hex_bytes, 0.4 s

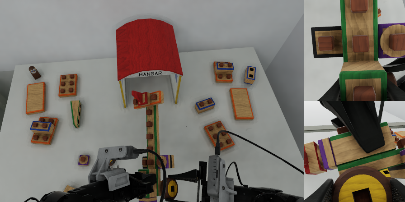R 52 612 110, -97 17 17, 16 -5 99, 51. L -12 593 128, 66 65 37, 74 -65 -16, 31. Camera 772, 0 86 51, 100 0 0

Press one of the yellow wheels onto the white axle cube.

87F84D7AF8067A77EAE127FD8057FA7E280A7EAFFF
